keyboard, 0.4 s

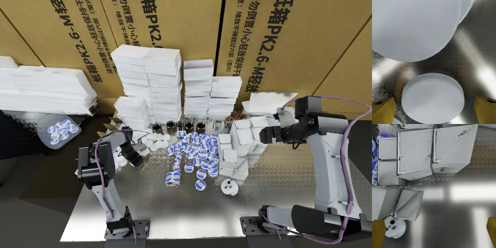R 362 519 372, -2 88 47, 100 1 2, 94. L -340 811 429, 0 100 -3, 81 -2 -59, 73. Camera 826, -2 75 66, 100 3 0

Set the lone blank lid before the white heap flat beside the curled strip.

L> x17
